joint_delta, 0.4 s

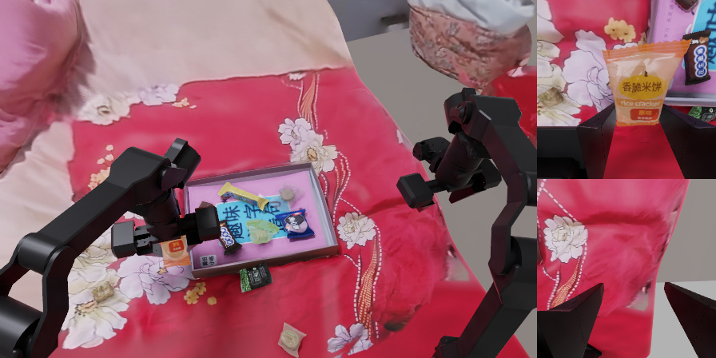R joints -63 106 88 -74 0 -24, 321 -402 108, -3 0 -100, 14 -99 -1, 69. L joints 23 112 92 -72 0 -35, 309 123 86, -4 2 -100, 8 -100 -2, 44. Camera -57 -3 803, 57 -9 -82, -15 -99 0

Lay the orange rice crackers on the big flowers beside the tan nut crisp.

R500500500500500500501 L693491467524493688497
